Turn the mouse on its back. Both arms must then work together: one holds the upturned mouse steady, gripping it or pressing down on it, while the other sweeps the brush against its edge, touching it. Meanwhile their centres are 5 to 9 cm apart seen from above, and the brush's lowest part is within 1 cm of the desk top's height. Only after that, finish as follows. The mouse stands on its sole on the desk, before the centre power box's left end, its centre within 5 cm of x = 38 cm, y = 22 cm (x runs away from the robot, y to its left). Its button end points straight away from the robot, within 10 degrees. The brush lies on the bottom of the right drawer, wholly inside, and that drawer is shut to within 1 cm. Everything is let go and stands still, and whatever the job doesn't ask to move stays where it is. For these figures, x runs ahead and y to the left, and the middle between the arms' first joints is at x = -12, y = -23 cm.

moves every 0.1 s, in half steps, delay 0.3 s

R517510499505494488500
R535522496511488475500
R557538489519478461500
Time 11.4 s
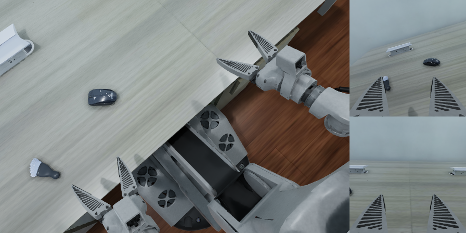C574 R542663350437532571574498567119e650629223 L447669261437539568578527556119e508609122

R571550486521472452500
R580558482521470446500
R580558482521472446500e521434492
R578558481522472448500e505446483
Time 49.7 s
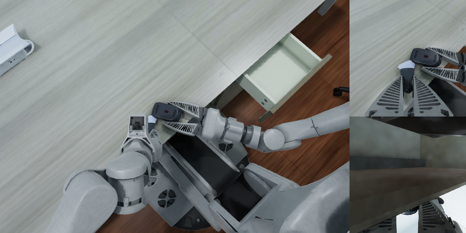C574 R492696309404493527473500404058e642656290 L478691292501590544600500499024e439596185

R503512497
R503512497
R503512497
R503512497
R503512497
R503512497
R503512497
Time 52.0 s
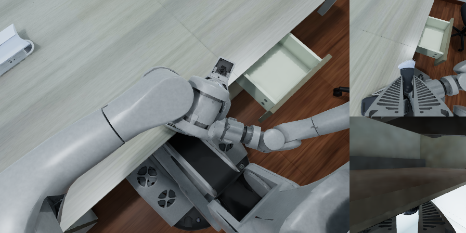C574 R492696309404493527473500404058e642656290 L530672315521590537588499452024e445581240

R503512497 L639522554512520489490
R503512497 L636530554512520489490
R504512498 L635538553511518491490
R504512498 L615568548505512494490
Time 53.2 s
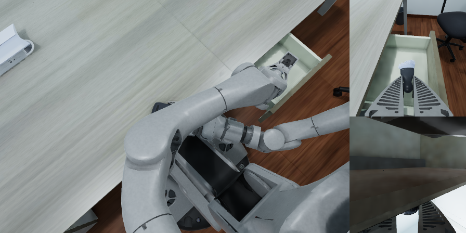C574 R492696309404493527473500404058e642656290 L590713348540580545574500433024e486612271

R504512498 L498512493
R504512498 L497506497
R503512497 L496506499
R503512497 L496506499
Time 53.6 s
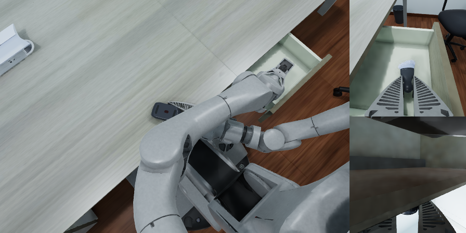C574 R492696309404493527473500404058e642656290 L593721349541579545574499433024e491620270

R504512498 L497504497
R504512498
R503512497
R503512497
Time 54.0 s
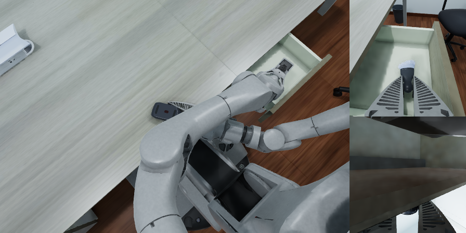C574 R492696309404493527473500404058e642656290 L593722349541580545574499433024e491620270

R504512498
R504512498 L500500500500502500538
R503512497 L500500500500500500538
R503512497 L497500503501500501533
R504512498 L497498503501500501507
R504512498
R503512497
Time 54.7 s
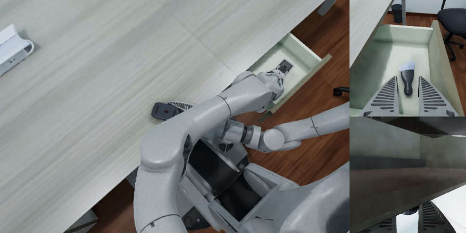C574 R492696309404493527473500404058e642656290 L593722348541580544574499432056e491620270

R503512497
R504512498
R504512498
R503512497 L494466495
R503512497 L488432489
R504512498 L474388485504498498500
R504512498 L462362480504498498500e428484479
R504512498 L426376493521488489500e390528437
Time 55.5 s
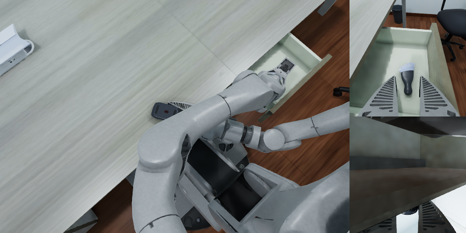C574 R492696309404493527473500404058e642656290 L593718347541580544574499432060e489619269

R504512498 L398410500536478478500
R503512497 L380430506543470469500
R503512497 L376436513545468468500
R504512498 L377444509543470466500
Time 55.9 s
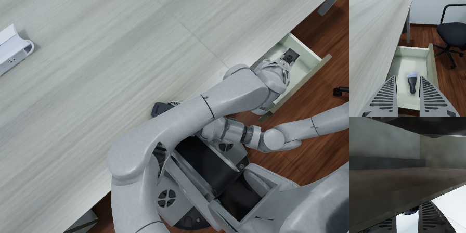C574 R492696309404493527473500404058e642656290 L583692347543571555577503436060e473618262

R503512500 L380444509545472465500e455568340
R503512500 L364458502537464474500e480562357
R504512498 L352480492526456480500
R504512498 L342494488513452488500
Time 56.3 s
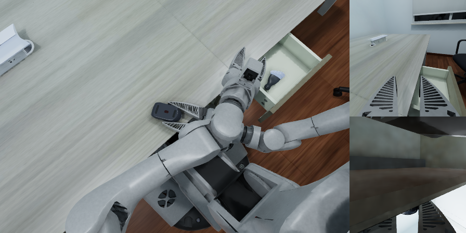C574 R492696309404493527473500404058e642656290 L561678351540542581588505453060e454630237

R504512498 L339504486504450496500
R503512500 L338504487503448500500e516530442
R503512500e501496508 L343502487504448498500e527540449
R504512498e499496510 L350518479500448497500
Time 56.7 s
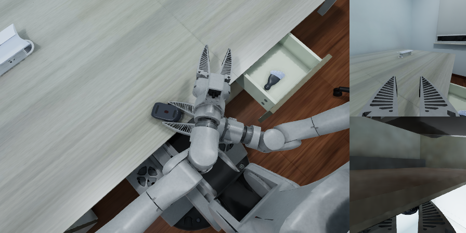C574 R492696309404493527473500404058e641656291 L528670352514519597599501485060e452640213

R503510503 L347516482500450497500
R503510503 L345508488503450500500e544548478
R503512503 L344506490503448500500e558558482
R503512503 L364532460497454495500
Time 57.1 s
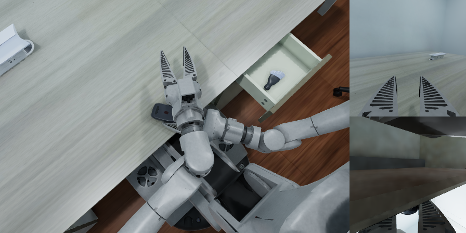C574 R492697308404493527473500404058e641656292 L494669350477516596597501523060e456645205

R503510503 L371526444498462496500
R503512503 L383522409497474497500
R503512503 L401530383494482495500e514492379
R502478504494500498490 L404528370494486495500e513476365
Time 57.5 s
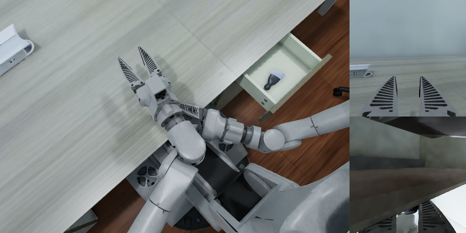C574 R492697308404493527473500404058e641656292 L462668345446513583584500554060e462652200

R503446505489500498490 L420540370493492493500
R499440507461498505490 L420538370493492493500
R497456513435498510490 L413528372493490496500e510432386
R491458510427496513490 L413526372493490496500e520430393
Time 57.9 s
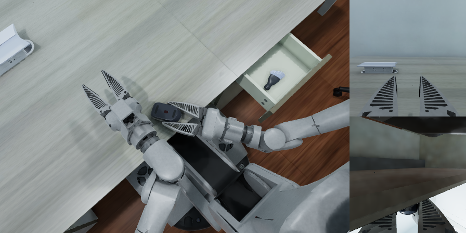C574 R492694308404495527473497404058e643654293 L438670324435515574575499566060e464649180

R488456516429496514490 L426548370492492491500
R488458516429496514490 L424540371493492493500
R488458516429496514490 L417536370491490495500e519416431
R478462518427498513490e506482521 L419538372493490493500e541438430
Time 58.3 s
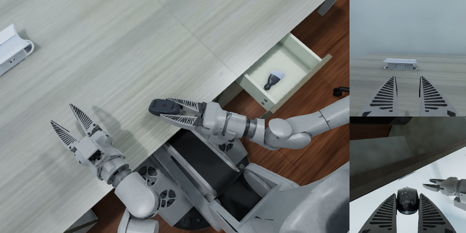C574 R490686310403502526476455414058e646648299 L417671298429518568569499573060e465634159

R469468520427500513490e498490517 L421556363491488489500
R451484513427500510490 L438548389492490491500
R433488521428502509490 L457540416493494493500
R421480526427502510490 L479524455e523496477
